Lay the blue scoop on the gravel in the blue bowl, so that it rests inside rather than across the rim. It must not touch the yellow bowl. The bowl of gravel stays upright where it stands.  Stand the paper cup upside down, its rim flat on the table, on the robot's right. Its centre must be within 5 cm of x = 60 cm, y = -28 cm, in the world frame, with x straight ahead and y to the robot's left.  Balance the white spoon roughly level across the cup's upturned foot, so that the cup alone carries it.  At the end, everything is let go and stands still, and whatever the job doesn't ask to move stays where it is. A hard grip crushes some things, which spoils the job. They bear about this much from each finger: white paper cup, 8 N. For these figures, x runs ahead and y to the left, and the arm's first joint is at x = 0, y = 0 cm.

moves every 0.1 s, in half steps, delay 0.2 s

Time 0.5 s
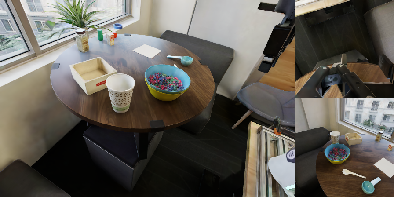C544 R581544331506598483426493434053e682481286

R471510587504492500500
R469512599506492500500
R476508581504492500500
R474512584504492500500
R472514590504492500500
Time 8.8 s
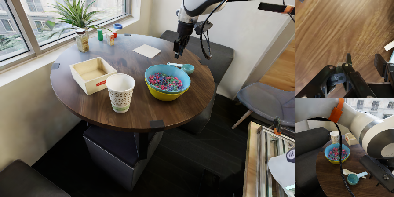C544 R553593430502600499442500419044e621493339

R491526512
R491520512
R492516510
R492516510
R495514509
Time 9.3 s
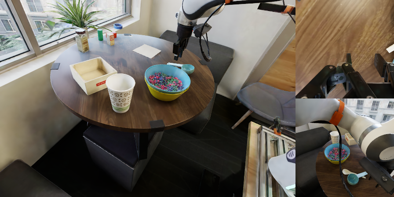C544 R553596431502600499441501419044e621494340

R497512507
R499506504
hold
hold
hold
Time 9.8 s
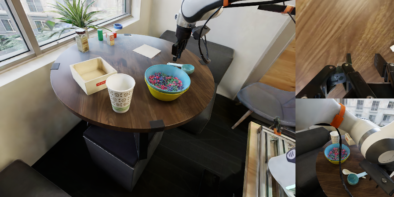C544 R552598432501600500442501419044e620495341

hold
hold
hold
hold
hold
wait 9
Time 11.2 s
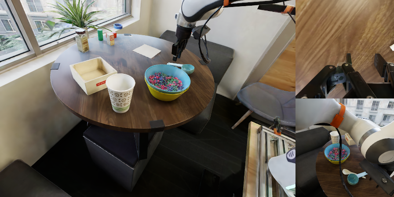C544 R551598432500600500442500419044e621494340

hold
R503474499
R503448499
R500432472
R498426444498502499500
R498448416498506499500
R499472401499508497500
R504494399500510496500
R510518418500510494500
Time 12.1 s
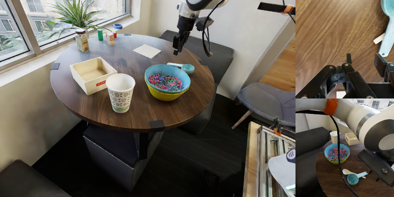C544 R549587427498600500442499418044e624491337

R514532441502508494500
R514538463504508495500
R514538475506506496500
R511532483506506496500
R508522486508506497500
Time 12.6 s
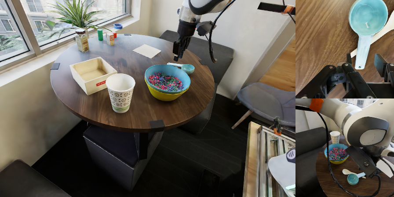C544 R548589414499600497440497420044e627487331

R508518490508506497500
R507518492508504497500
R508520495506504496500
R508522497506504496500
R507518498506504496500
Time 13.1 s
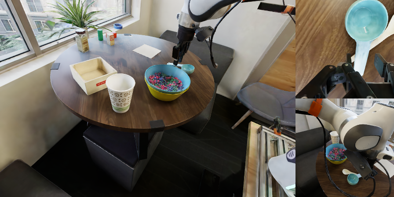C544 R549593412499600497439497420044e626487331

R506514500506504496500
R506512500506504496500
R504510501506504496500
R504510501506504496500
R504510501506504496500
R504508501505504498500
